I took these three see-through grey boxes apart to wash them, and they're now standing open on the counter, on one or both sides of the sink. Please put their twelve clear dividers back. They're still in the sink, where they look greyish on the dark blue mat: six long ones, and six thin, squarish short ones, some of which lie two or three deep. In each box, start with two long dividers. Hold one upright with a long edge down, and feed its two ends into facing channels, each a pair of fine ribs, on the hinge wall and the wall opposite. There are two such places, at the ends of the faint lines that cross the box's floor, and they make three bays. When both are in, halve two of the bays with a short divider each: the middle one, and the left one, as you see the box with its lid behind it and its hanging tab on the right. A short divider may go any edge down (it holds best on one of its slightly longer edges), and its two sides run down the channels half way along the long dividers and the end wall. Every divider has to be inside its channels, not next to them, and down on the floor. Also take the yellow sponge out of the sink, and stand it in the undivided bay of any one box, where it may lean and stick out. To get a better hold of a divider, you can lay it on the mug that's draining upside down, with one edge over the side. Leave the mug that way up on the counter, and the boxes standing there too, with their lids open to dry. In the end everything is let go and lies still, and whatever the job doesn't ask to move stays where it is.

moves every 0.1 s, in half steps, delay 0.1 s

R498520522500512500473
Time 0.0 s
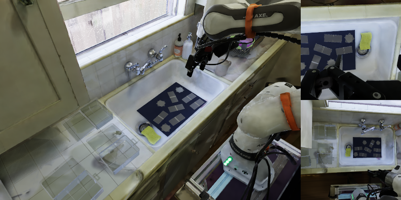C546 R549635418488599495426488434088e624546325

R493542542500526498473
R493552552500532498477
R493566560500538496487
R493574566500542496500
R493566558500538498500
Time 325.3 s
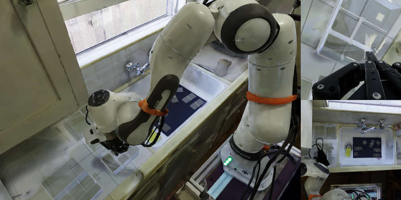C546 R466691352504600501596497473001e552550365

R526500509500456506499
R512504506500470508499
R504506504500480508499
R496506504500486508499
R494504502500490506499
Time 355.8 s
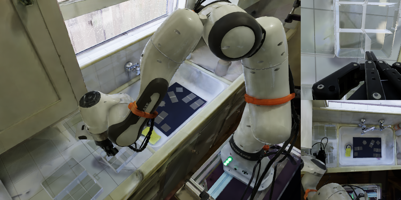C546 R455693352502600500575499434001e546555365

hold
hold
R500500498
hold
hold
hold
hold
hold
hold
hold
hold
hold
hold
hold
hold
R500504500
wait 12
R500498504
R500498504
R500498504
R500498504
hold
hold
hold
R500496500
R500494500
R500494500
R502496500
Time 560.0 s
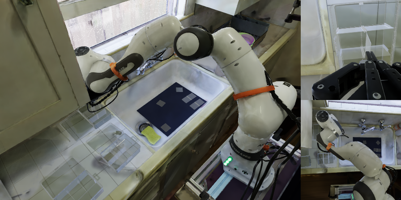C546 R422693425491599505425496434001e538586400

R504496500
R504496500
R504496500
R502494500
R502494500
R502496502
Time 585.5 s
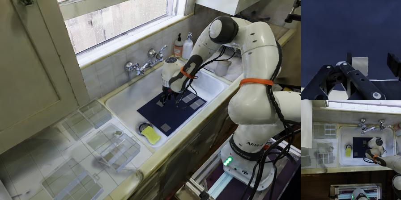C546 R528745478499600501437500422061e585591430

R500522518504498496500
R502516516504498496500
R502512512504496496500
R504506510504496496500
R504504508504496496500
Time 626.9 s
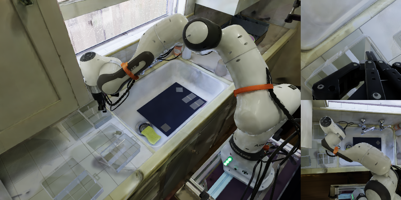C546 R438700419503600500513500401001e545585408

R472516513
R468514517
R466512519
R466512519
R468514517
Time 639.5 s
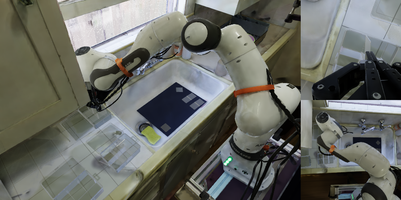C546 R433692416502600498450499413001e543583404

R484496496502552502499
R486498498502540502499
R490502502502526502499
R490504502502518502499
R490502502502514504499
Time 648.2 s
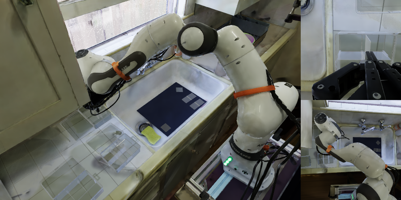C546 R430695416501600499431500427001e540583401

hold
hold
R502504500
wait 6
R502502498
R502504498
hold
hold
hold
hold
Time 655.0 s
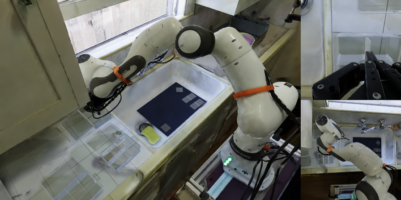C546 R431701416501600500431500427001e539586402

R502522498
R500516498
R500512500
R500510500
R498512500
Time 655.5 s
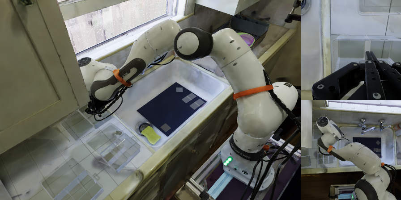C546 R431704416501600499431500427001e538588402

R498512500
R498510500
R498506500
R498504500
R498504500
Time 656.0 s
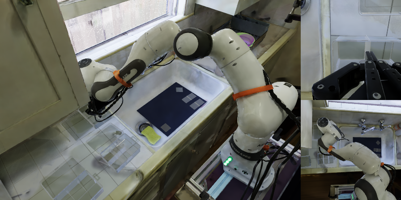C546 R431706416501600500431500427001e538589402

R498504500
R498504500
R498504500
R498504500
R500504500498500500517
R500504500498500500517
R500504500498500500515
R500498500500500500505
R498492502
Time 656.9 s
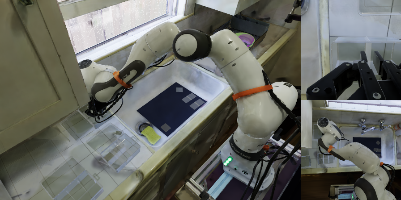C546 R431707415501600499431500428018e537590402

R500488502
R500490500
R502492500
R504494498
R506494498
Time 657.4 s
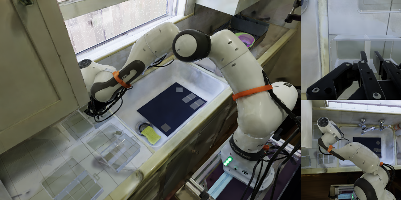C546 R430707416500600499431500428018e537589402

R506494500
R506474500
R504456500
R498444502
R494438502
R486440506
R476444507
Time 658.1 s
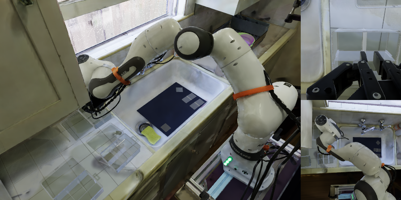C546 R428699417500600502431501428018e538587401

R482464504494500498500
R488482498494500498500
R496498494492498498500
R502504492492498496500
R502506494492498496500
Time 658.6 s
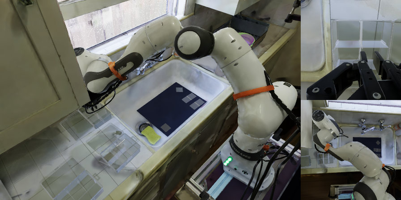C546 R426693418500600502430501428018e537586400

R502506494492498498500
R498506496494498498500
R498508496
R496506498
R496504498
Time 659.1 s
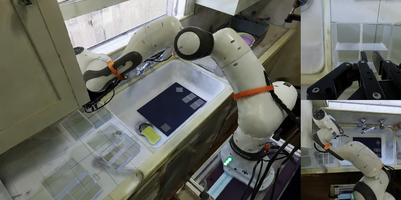C546 R426693418501600499431500427018e537587400

hold
hold
hold
hold
hold
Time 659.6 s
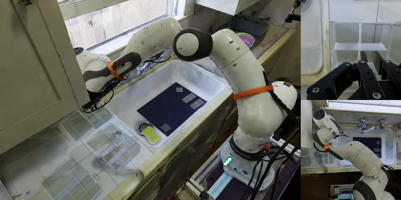C546 R425693418501600499431500427018e537588400

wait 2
R510512498
R518524494
R524536493502498502500
R530544493
R528544497
R524542501504498504500
R518536504506500504500
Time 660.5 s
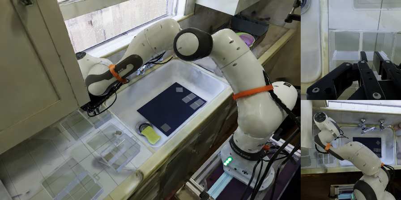C546 R429699415502600497432500426018e537588401

R510532506506500504500
R506530506506500504500
R504528506506502504500
R502524506506502504500
R502524506506502504500
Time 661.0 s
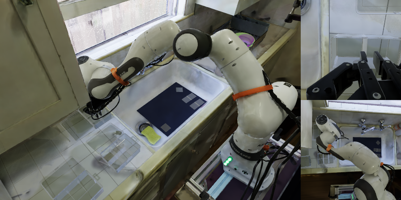C546 R430703415503600497433500426018e537589402

R500524506506502504500
R500522506506502504500
R498518506506502504482
R498514508506502506482
R498510508506502506486
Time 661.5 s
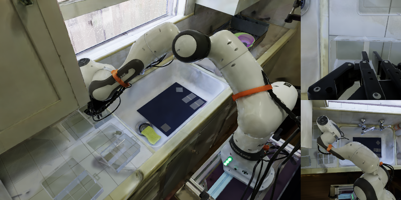C546 R431706415503600497433500426009e537590402

R498508508506502504500
R500508506506502504500
R500508506506502504500
R500506506506502504500
R502506504
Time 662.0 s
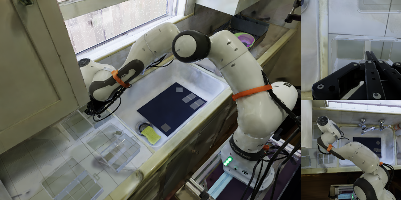C546 R430706416501600498433499426001e537590402

R506506502
R508506502
R508506502
R508506502
R508506502
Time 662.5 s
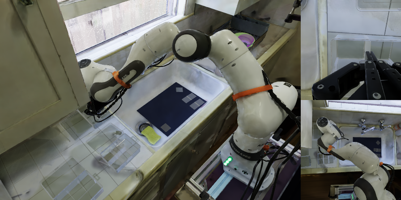C546 R429706416500600500433500426001e537590402

R508506502
R508506502
R508506502
R508506502
R508506502
R508506502
R508500500
R506496500
R506490500
R506484500
R506478500
R506474500
R506468500
R504462500
R506458498
R506456498
R508456494
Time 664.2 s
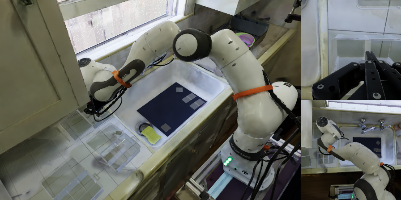C546 R429704416499600501433500426001e537589402

R508458494
R510458492
R510458490496502494499
R512456488496502494499
R512456488494502494499
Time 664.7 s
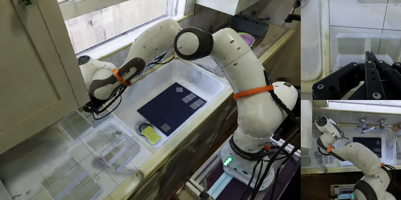C546 R428701417498600502432500426001e538587401

R512456488494500494499
R512456486494500494499
R512456486494500494499
R512456486494500494499
R512456486492500496499
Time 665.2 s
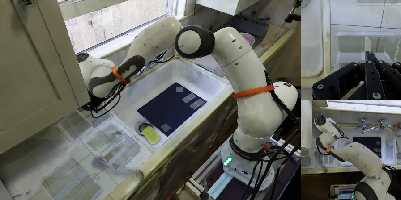C546 R428697417498600503432501426001e538585401

R510456484492500496499
R508460482492500496499
R504464478490500496499
R501468476490500498499
R499470476490500498499
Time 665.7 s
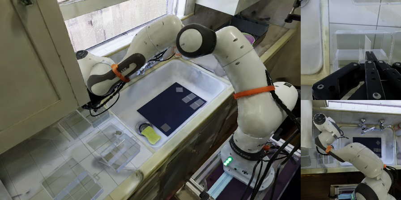C546 R427694416497600502432499427001e539584400

R498472478490500498499
R500474482490500498499
R502474486492500498499
R502476488492500496499
R502476490492500496499
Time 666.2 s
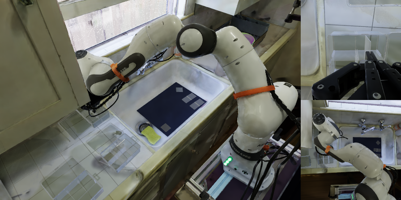C546 R426694414497600501432498427001e539584400

R502476490492500496499
R502478494494498498499
R502482498
R502490500
hold
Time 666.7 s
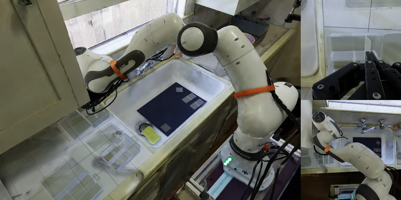C546 R426691413497600498431496427001e539583400

hold
R500504500
R500504500
R500504500
R500504500
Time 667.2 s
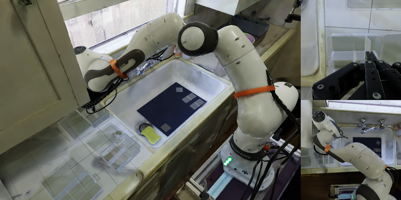C546 R426690413498600497432497426001e539583400

R500504500
R500504500
R500504500
R500504500
R500504500
R500504500
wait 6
R502502508500498498499
R504502514
R506504520502496496499
R504502520502494496499
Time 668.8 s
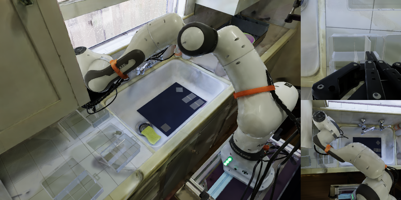C546 R427691414498600497433497426001e539583401

R504504518500494496499
R502504518500496496499
R500506514
R498508510
R496506508
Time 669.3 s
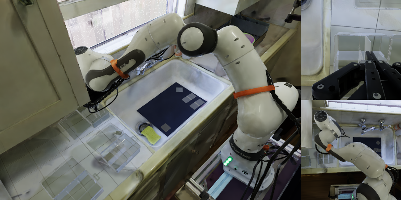C546 R428692416499600498434498425001e540584401

R496504506
R496500506
R496498506
R496498506
R496498506
R496498506
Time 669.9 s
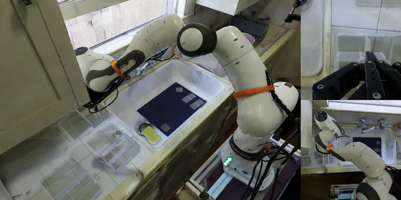C546 R428693417500600497434498425001e539584401

R494500502
R494500500
R494502498
R498500498
hold
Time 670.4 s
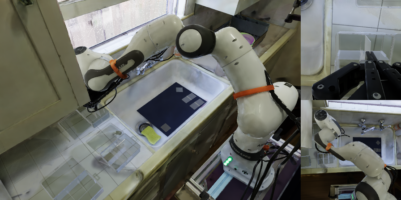C546 R428693417500600498435498424001e539585401

hold
hold
hold
R502500500
R502502502
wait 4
R502504502
R502506504
R500506502
hold
hold
